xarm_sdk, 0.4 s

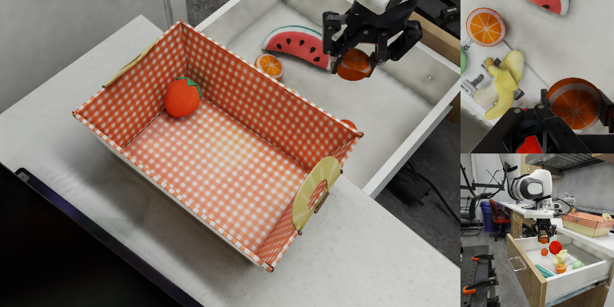R 484 53 -37, 10 -1 -99, -71 70 -8, 50. Camera 921 239 519, -32 -32 -89, -74 67 2
arm.set_servo_cartesian([484.4, 53.4, -36.7, -175.4, 3.8, -134.1])
arm.set_gripper_position(483)

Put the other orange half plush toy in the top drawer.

arm.set_servo_cartesian([476.4, 51.1, -123.5, -173.8, 2.7, -132.6])
arm.set_gripper_position(91)
